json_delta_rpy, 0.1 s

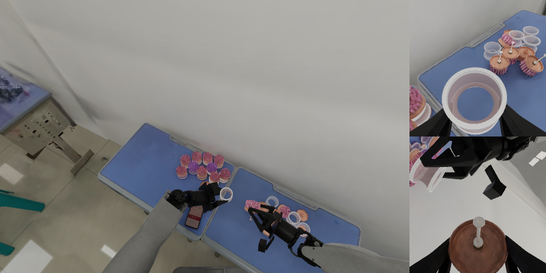R 344 -112 247, 62 78 -4, -47 41 78, 50. L 421 -21 141, 20 -88 -42, -98 -21 -1, 46. Base. Camera 161 61 972, 56 -1 -83, -1 -100 0

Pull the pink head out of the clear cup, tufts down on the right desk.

{"right": {"position": {"x": -1.2, "y": -1.7, "z": -2.3}, "rotation": {"roll": 0.5, "pitch": 1.2, "yaw": -0.8}, "grip": 0.49}, "left": {"position": {"x": -5.2, "y": -10.6, "z": -3.7}, "rotation": {"roll": 0.2, "pitch": 0.3, "yaw": 0.6}, "grip": 0.44}}
